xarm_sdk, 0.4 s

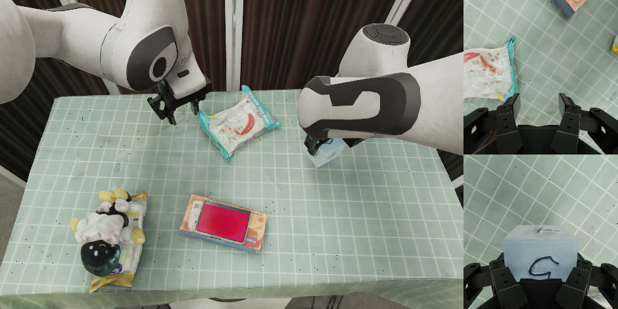R 529 -211 118, -1 2 -100, -56 83 2, 65. L 560 141 173, 0 0 -100, -58 81 0, 50. Camera 133 -2 756, 48 3 -88, 6 -100 0
right.set_servo_cartesian([529.0, -210.9, 118.2, 178.8, 0.1, -146.1])
right.set_gripper_position(649)
left.set_servo_cartesian([559.8, 140.8, 173.3, -179.9, 0.0, -144.5])
left.set_gripper_position(499)

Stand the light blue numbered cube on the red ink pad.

right.set_servo_cartesian([488.9, -161.6, 122.2, 179.9, -0.1, -135.8])
right.set_gripper_position(248)
left.set_servo_cartesian([559.8, 140.7, 173.3, -180.0, 0.1, -144.4])
left.set_gripper_position(501)
